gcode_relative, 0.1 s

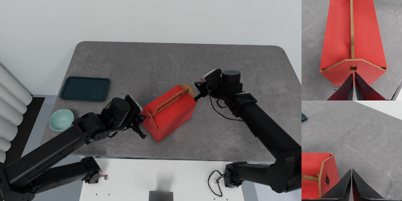R 368 -153 207, 67 54 -51, 63 -78 0, 0. L 192 77 212, 48 -59 -66, -78 -63 -1, 0. Camera -137 34 872, 53 2 -85, 3 -100 -1

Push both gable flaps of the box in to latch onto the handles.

T1 G91 G1 X-5.5 Y6.3 Z-0.3
T2 G91 G1 X1.8 Y-3.5 Z0.2
